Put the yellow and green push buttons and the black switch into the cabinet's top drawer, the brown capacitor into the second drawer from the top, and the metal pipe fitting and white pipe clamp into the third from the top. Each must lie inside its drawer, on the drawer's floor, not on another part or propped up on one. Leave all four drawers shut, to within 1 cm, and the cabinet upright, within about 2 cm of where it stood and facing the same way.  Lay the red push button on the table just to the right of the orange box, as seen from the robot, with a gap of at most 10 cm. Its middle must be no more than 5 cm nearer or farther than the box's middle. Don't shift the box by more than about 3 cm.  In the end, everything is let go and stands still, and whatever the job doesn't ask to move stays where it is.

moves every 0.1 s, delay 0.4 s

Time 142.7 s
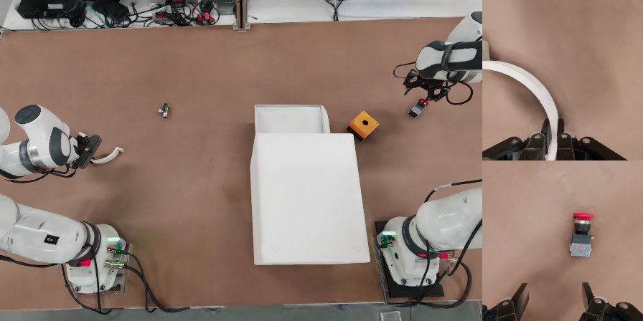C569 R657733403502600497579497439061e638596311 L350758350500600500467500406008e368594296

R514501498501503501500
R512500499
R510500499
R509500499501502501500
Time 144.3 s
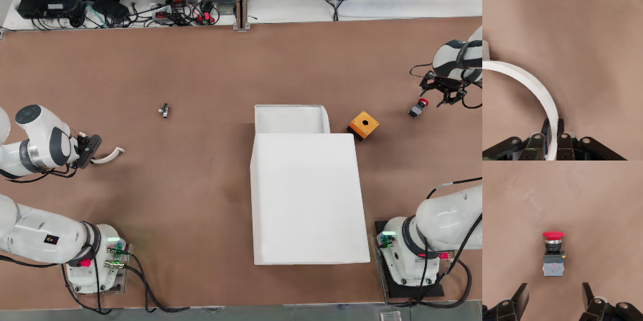C569 R672734401502600498574497433061e641597313 L350758350500600500466500406008e368594296

R496499499
R497499499
R498499499
R499498498
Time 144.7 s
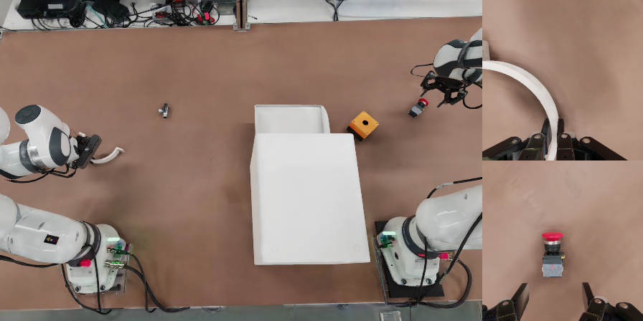C569 R672734401501600498574498432061e641597313 L350758350500600500467500406008e368594296

R499498498
R499498498
R498498498
R498498498
R498498498
R499498498
R499498498
R499498498
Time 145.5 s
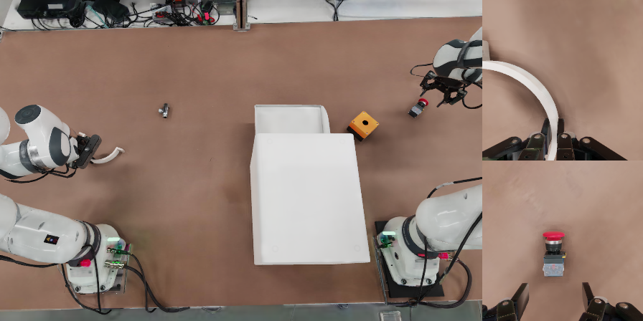C569 R672734401501600498574498433061e642597313 L350758350500600500466500406008e368594296

R499498498
R499498498 L498501499
R499498498 L498501499
R499512500 L498486500
R500526501 L499471500
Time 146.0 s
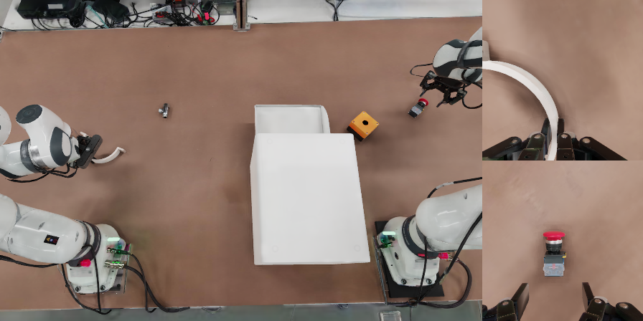C569 R672734401501600498574498433061e642597313 L351758350500600500465500406008e368594296

R501539502501500501500 L499457499
R503550504 L509448502502497498493
R505557506 L519444503503497497493
R506557507 L523448502504497497493
R505542507 L531459502504497499493
R505526508 L537471501503497500493
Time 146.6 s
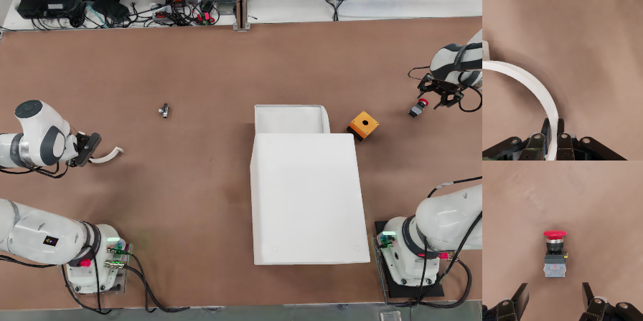C569 R671739401500600500573500432061e642599315 L350753350498600497465496406008e365593289

R504512509 L542480499502497500493
R503505509 L545485499501497500493
R503503508 L548487500501496500493
R502504505 L549487501501496499493
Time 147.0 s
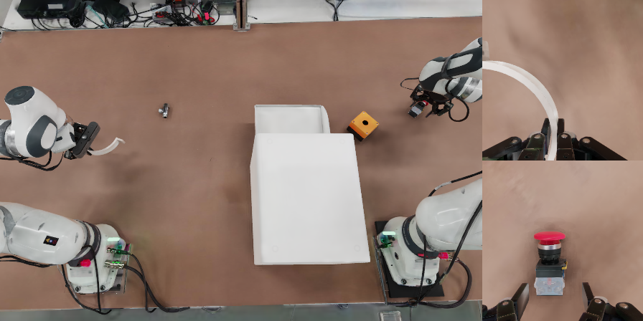C569 R672752400500600500573500432061e643603323 L358740352500600498467498406008e361591271

R501506502 L550486502501495499493
R501506501 L549484504501495498493
R501506501 L548483505501495498493
R501506501 L548482506501495498493
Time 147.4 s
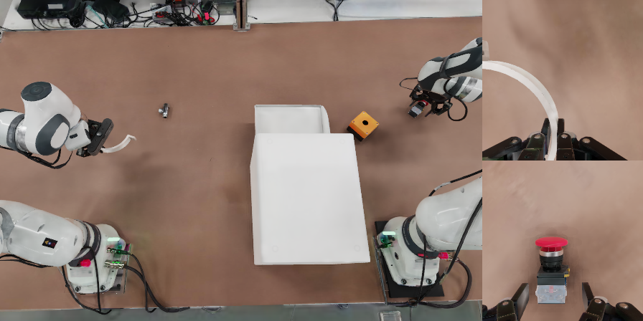C569 R672753402500600500573500432061e643605325 L369737352499600499468498405008e361591267

R501506501 L548483506501495499493
R501506501 L547484506500495499493
R501506501 L548485506500495499493
R501505502 L548487507500495499493
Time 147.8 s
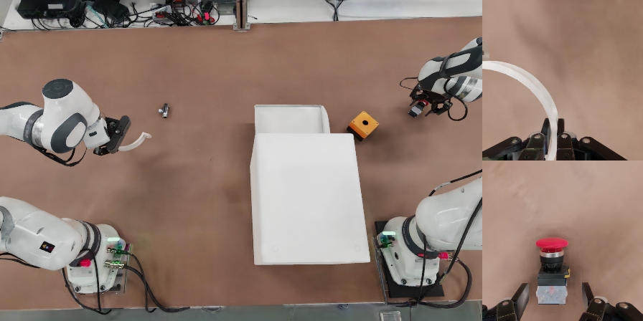C569 R672753402500600501574500432061e643605325 L385734353499600499471499404008e363591267

R500504501 L548489507499495499493
L548491508499495500493
L549492509499495500493
L549493509498495500493
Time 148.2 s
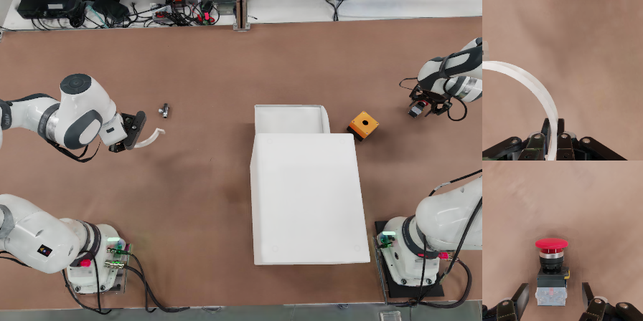C569 R672754402500600500574500432061e643605326 L398730354500600500474500403008e364591268

R499498500 L550493509498495500493
R499498500 L551493509498495500493
R499498500 L550493510498495500493
R500498499 L551493509498495500493
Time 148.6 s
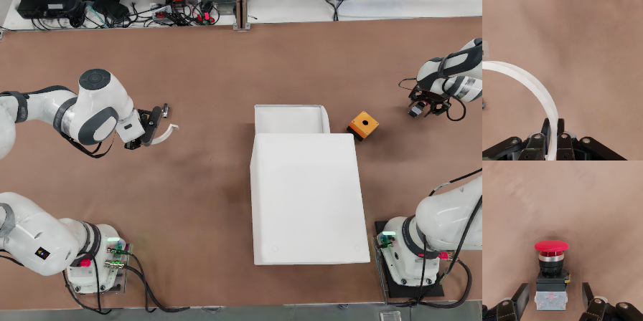C569 R673755403500600499574500433061e643606327 L413726355500600501477501403008e367591270

L551493509498495500493
L551494509498495500493
L551494509498495500493
L552494509498495499493
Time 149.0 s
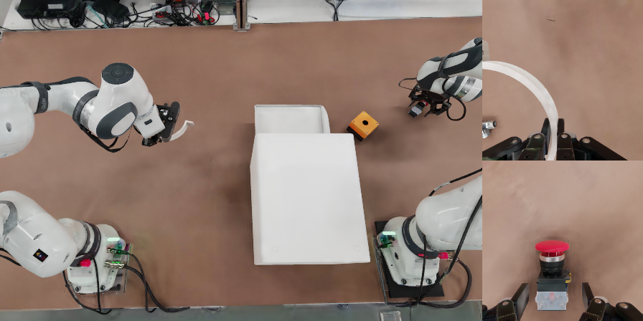C569 R673755403500600499574500433061e643606327 L428723357500600501480501402008e372591275

L551494509498495499493
L552493509498495499493
L552493509498494500493
L552493509498494500493
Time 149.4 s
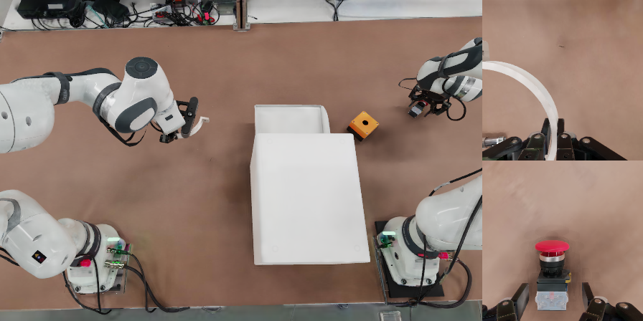C569 R673755403500600499574500433061e643606327 L440720358499600501482501402008e377591279

L552494510498495500493
L552495510499495500493
L551495511499495500493
L552496511499495500493
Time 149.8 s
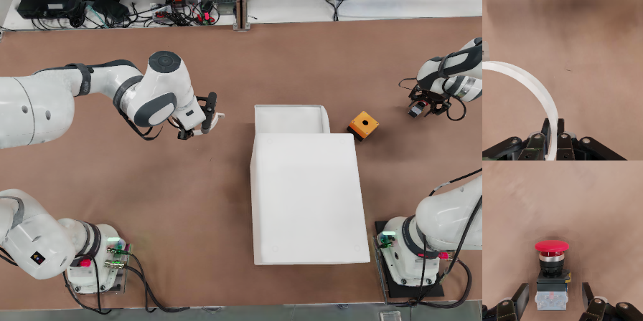C569 R673755403500600499574500433061e643606327 L456717360500600501485501401008e384592285

L552497512499495500493
L551498513499495501493
L551499514499495501493
L551500515500495501493
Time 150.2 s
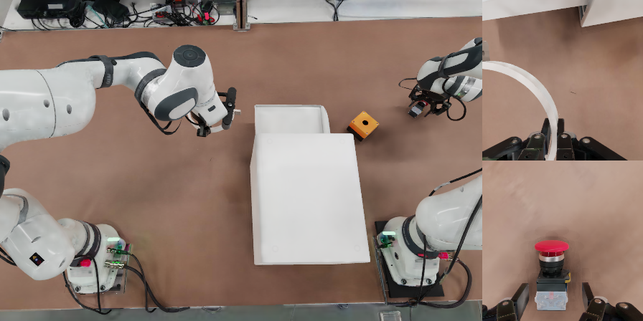C569 R673755403500600499574500433061e643606327 L470714360500600501488501401008e390595290

L551501515500496501493
L551502516501496502493
L551503517501496502493
L551503518502496502493
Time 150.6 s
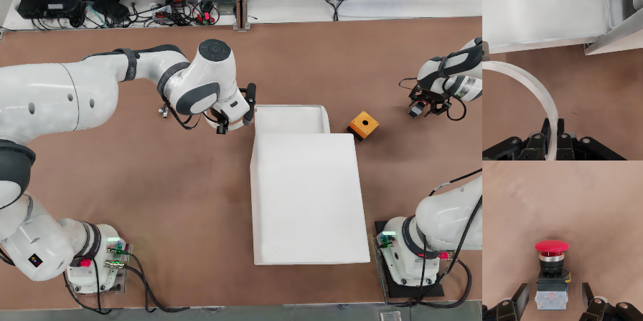C569 R673755403500600499574500433061e643606327 L485712361501600499492499400008e398598295

L551504518502496502493
L552505518502496502493
L551505518501496502493
L552505519501495501493
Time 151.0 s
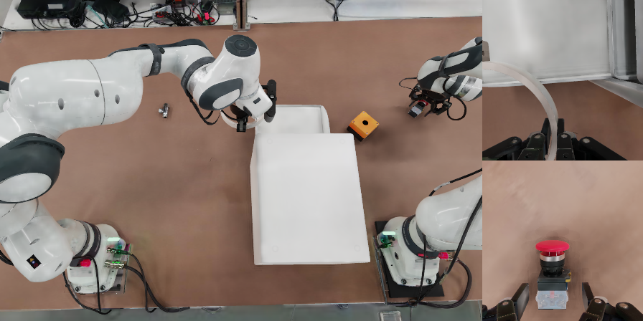C569 R673754403500600499574500433061e643606327 L499711362502600498495498400008e406604300

L552505520502495501493
L549506520502496501493
L538506518502496502493
L533506518502497502493
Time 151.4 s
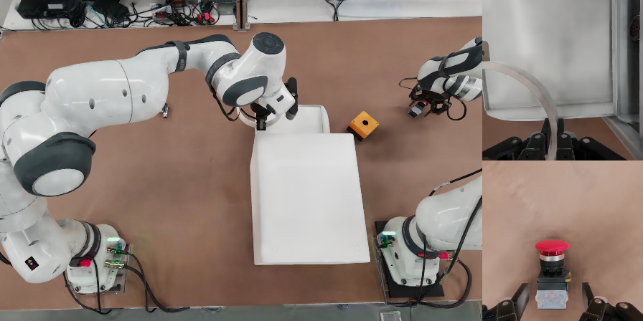C569 R673754403500600499574500433061e643606327 L512711363501600498497498400008e414610304

L528505518503497501493
L526504518503497501493
L522504517503497501493
L519504516503497501493
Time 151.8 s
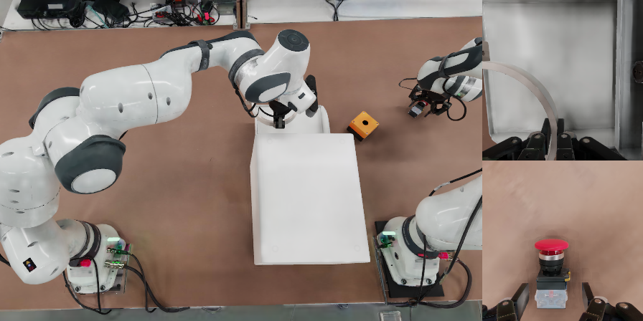C569 R673755403500600499574500433061e643606327 L526711364501600497500497400008e424621308

L516505516503497501493
L514505516503497501493
L512505516503497501493
L512505516503497501493
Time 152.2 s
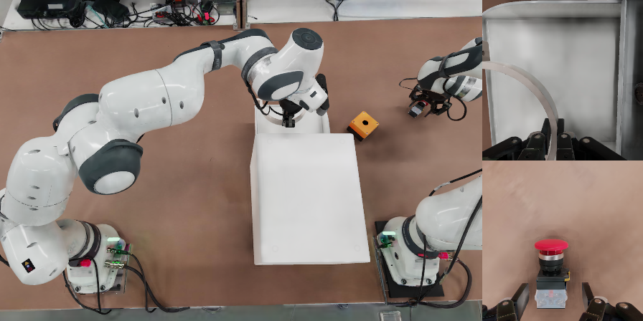C569 R673754403500600499574500433061e643606327 L533711365501600497501497400008e430629310

L511505515503497501493
L508505515503497501493
L505505515503498501493
L502505514503498501493
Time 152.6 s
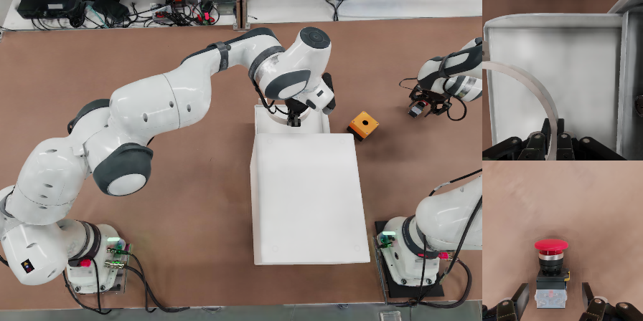C569 R673754403500600499574500433061e643606327 L537711366501600497501497400008e433634311

L500505514503498501493
L499505514503498501493
L499504513503498501493
L498504513503498501493
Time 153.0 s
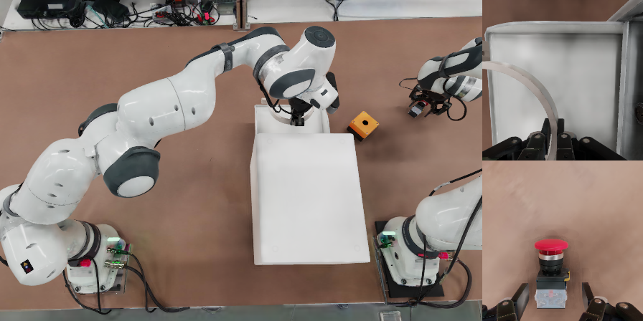C569 R673754403500600499574500433061e643606327 L540711366501600497502497400008e435639311

L498505513503498501493
L498505513503498501493
L498505513503498501493
L498505513503498501493
L498505513503498501493
L499504511503498501493
L500503508
L501502505
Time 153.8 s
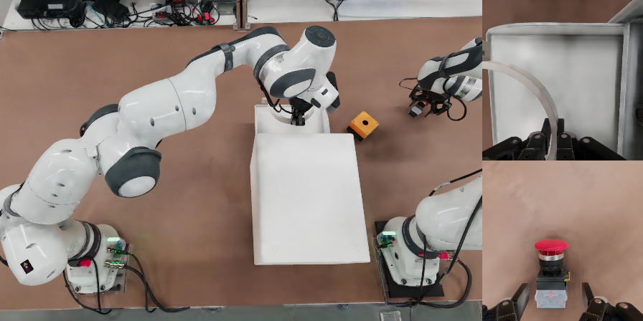C569 R673754403500600499574500433061e643606327 L540711367501600497502497400008e436640311

L501501503
hold
hold
hold
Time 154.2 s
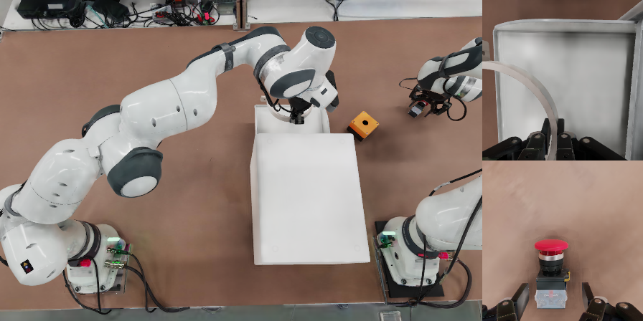C569 R673754403500600499574500433061e643606327 L539712369500600499504499400008e436641312

hold
hold
hold
hold
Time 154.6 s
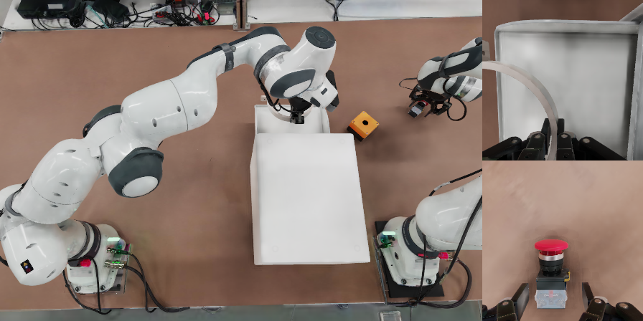C569 R673754403500600499574500433061e643606327 L539712370500600500504500400008e436641312

R499500500501500500460 L500515499
R499500500501500500460 L501529499
R499500500500500500460 L502540499
R499500500500500500460 L503536500
